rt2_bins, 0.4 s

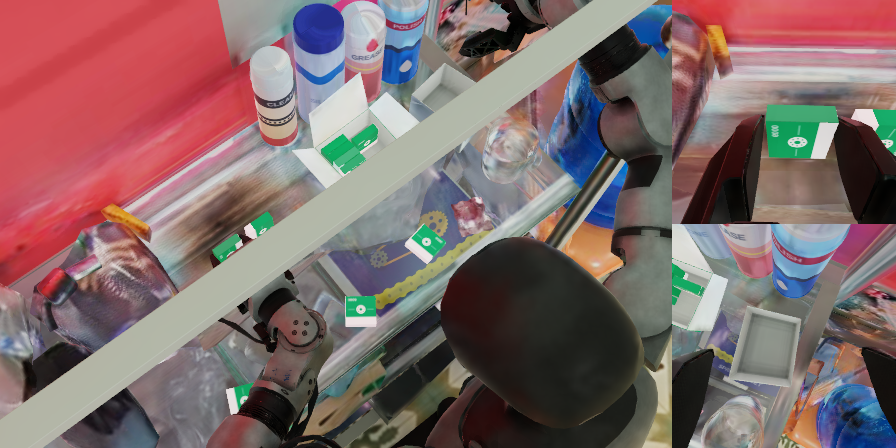R 374 -275 194, 49 20 -85, 39 -92 1, 82. L 378 113 38, 96 0 -29, 0 -100 0, 38. Camera 15 222 959, 31 -24 -92, -61 -79 0

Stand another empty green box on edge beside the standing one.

0 128 129 128 128 128 128 0 128 129 126 128 128 129 98
